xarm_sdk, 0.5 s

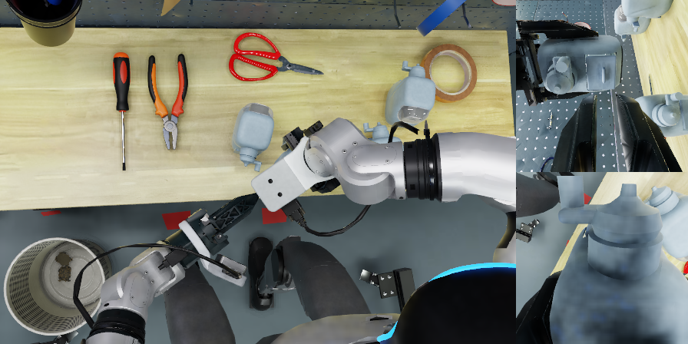R 232 6 152, 0 -1 -100, 81 59 -1, 60. L 183 76 138, 59 -81 -2, -1 2 -100, 14. Camera 148 202 876, 10 -18 -98, 0 -98 18
right.set_servo_cartesian([232.0, 5.7, 152.1, -179.5, 0.5, 126.0])
right.set_gripper_position(623)
left.set_servo_cartesian([182.7, 76.4, 137.7, -91.1, 0.2, -143.7])
left.set_gripper_position(148)

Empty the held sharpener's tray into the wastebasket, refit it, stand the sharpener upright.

right.set_servo_cartesian([231.8, 7.6, 153.6, -179.7, 0.1, 126.0])
right.set_gripper_position(204)
left.set_servo_cartesian([187.1, 69.1, 141.5, -90.0, 0.1, -143.8])
left.set_gripper_position(156)
